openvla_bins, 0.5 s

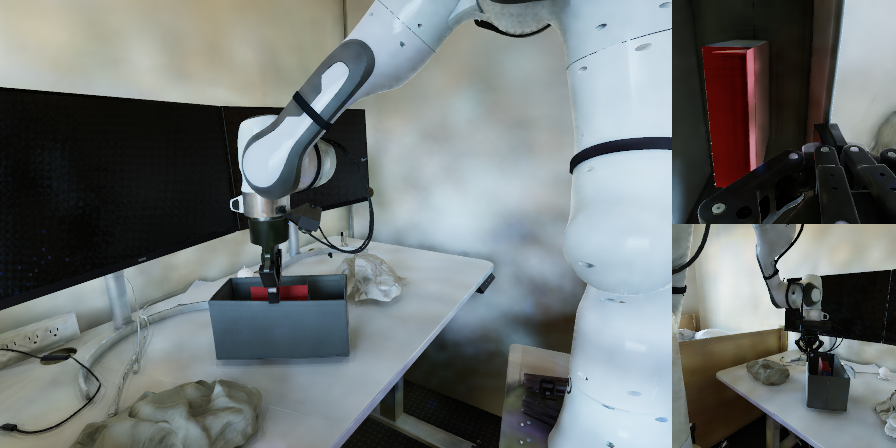R -124 145 730, 3 97 23, 2 23 -97, 4. Camera 458, -4 -97 -24

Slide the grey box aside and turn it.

105 125 148 125 60 111 0
